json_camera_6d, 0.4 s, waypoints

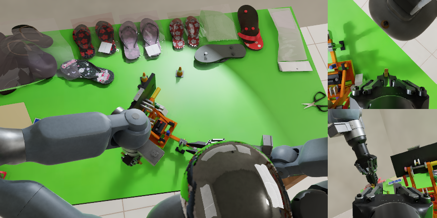R 83 124 1052, -99 -13 10, 16 -71 69, 23. L -88 168 1077, -3 40 92, -62 71 -33, 13. Camera 1206, 0 -44 -90
{"right": {"position": [0.083, 0.124, 1.052], "rotation": [0.024, -0.695, -0.719, 0.161, -0.707, 0.688], "gripper": 0.023}, "left": {"position": [-0.088, 0.168, 1.077], "rotation": [0.781, 0.582, -0.225, -0.623, 0.708, -0.333], "gripper": 0.013}}

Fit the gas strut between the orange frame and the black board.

{"right": {"position": [0.083, 0.124, 1.052], "rotation": [0.024, -0.695, -0.719, 0.161, -0.707, 0.689], "gripper": 0.024}, "left": {"position": [0.026, 0.142, 1.031], "rotation": [0.932, 0.211, -0.296, -0.347, 0.759, -0.551], "gripper": 0.000}}
